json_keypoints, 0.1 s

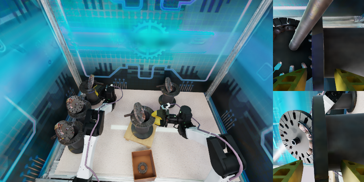R 351 -43 227, 5 100 -1, -3 -1 -100, 45. L 624 396 155, 49 87 -1, -2 1 -100, 37. Camera -59 43 895, 68 3 -73, 5 -100 1
{"right": {"points": [345.6, -163.2, 228.0, 352.2, -43.1, 259.2, 350.0, -43.6, 194.5]}, "left": {"points": [564.7, 291.1, 156.1, 623.1, 395.7, 126.9, 624.5, 395.3, 183.7]}}

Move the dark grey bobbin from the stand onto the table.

{"right": {"points": [345.6, -163.2, 228.1, 352.2, -43.1, 258.7, 350.0, -43.6, 195.2]}, "left": {"points": [567.0, 297.1, 160.0, 625.9, 401.4, 131.2, 627.3, 401.0, 187.4]}}
